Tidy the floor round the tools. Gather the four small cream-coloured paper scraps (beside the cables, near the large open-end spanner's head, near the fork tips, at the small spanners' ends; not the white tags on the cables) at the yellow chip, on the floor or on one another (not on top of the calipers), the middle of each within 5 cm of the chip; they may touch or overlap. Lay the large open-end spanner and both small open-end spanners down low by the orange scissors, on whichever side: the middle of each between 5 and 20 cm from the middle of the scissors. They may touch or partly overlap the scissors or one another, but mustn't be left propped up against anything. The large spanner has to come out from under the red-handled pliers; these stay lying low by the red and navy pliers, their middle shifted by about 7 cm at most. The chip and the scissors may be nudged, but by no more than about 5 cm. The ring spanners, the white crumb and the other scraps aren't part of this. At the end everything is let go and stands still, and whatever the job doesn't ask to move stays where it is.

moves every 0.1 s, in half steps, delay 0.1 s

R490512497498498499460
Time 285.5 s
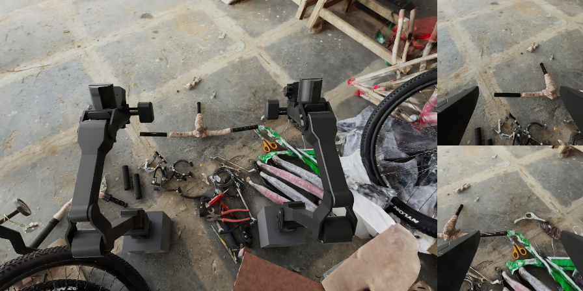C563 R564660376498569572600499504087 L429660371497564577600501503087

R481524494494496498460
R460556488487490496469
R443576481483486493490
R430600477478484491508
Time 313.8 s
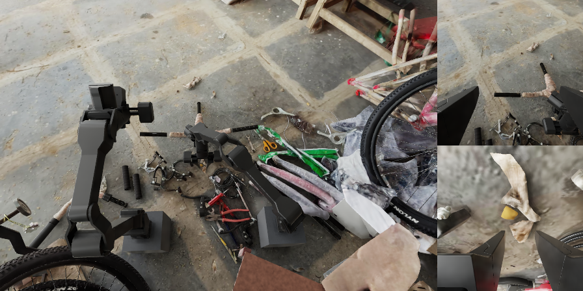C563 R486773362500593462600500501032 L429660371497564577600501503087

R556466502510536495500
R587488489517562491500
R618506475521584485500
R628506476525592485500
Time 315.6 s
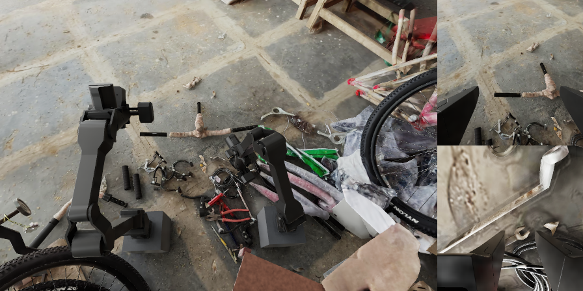C563 R529772355496600498547500412032 L429660371497564577600501503087

R498510499500512500500
R498506501500508500500
R498506501
R499506502
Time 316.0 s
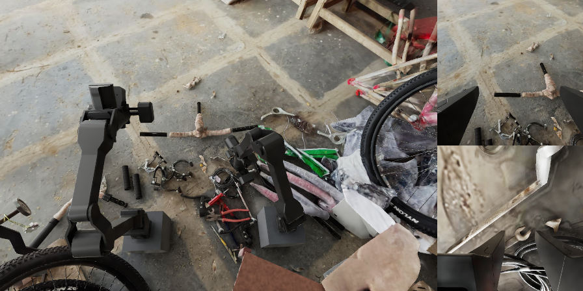C563 R529773354496600498540500409032 L429660371497564577600501503087

R499510502
R499510502
R499510502
R499508502
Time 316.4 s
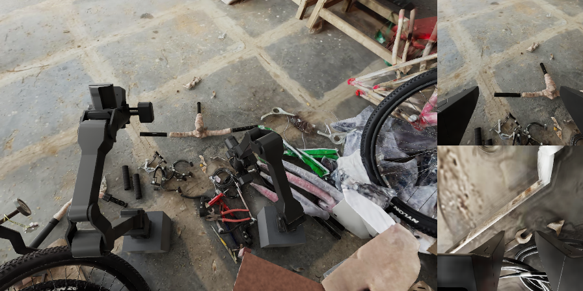C563 R529775354496600498540500408032 L429660371497564577600501503087

R499508502
R499508502
R499506502
R499506502
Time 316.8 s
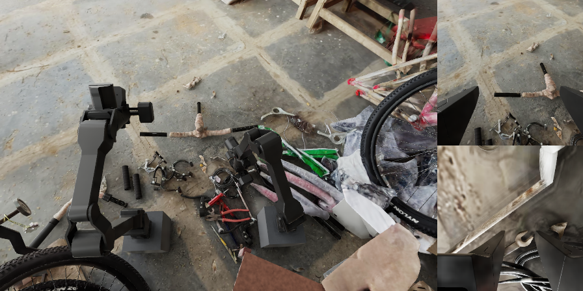C563 R529776354496600498540500408032 L429660371497564577600501503087

R499508504
R499508502
R500504500
hold
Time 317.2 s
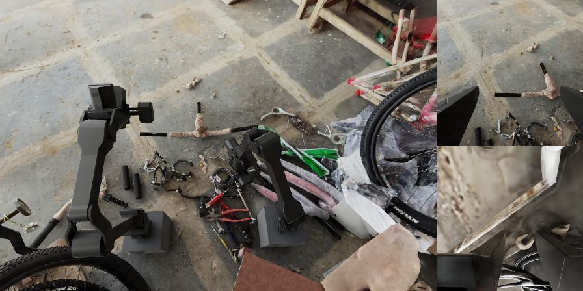C563 R529777354496600498540500408032 L429660371497564577600501503087

hold
R501500498
R502498499
hold
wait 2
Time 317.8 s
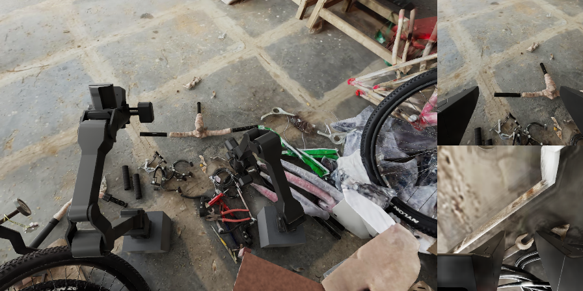C563 R529777354496600499540500409032 L429660371497564577600501503087

hold
R500498500500500500491
R500498500500500500491
R500500500500500500485
R498500501500500500486
